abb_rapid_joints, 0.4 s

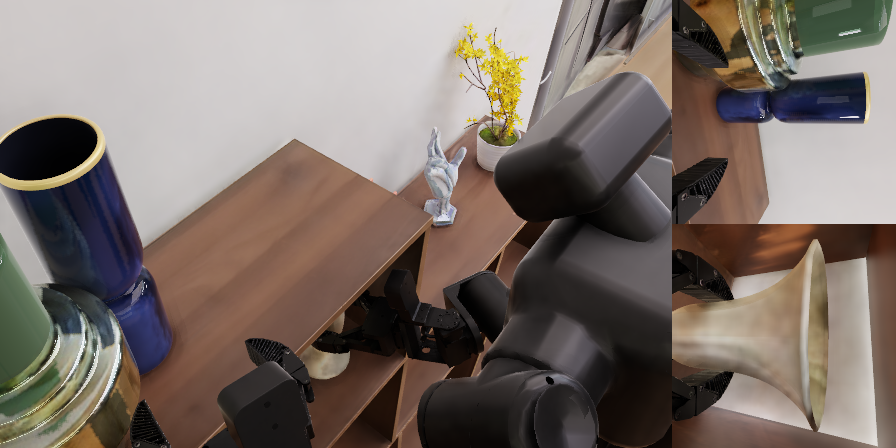R joints 1 -24 57 -115 -18 12 -45, 391 43 183, 93 28 -26, 29 -96 1, 74. L joints 49 24 113 -159 108 59 -13, 265 350 538, 94 -22 -27, -23 -97 -2, 105. Camera -37 497 1077, 44 -52 -73, -77 -64 0
T_ROB_R: MoveAbsJ [0.9,-24.2,57.3,-115.5,-18.0,12.1,-44.9], vmax, fine, tool0;
T_ROB_R: g_MoveTo 74.5;
T_ROB_L: MoveAbsJ [49.0,23.6,113.2,-159.2,108.1,59.4,-13.0], vmax, fine, tool0;
T_ROB_L: g_MoveTo 105.2;

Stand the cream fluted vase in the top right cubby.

T_ROB_R: MoveAbsJ [0.8,-13.8,56.0,-101.4,-14.5,5.7,-51.8], vmax, fine, tool0;
T_ROB_R: g_MoveTo 33.0;
